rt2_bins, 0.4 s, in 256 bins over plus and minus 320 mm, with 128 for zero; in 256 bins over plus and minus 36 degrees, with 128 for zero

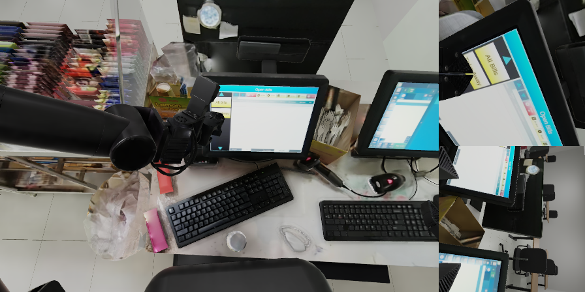R 268 -453 391, 90 35 -28, 36 -93 -1, 103. L 483 25 266, 58 -33 -74, -50 -87 0, 1. Camera 163 11 895, 35 1 -94, 3 -100 0

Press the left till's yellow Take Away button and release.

0 128 128 128 128 128 128 0 130 128 127 128 128 128 252
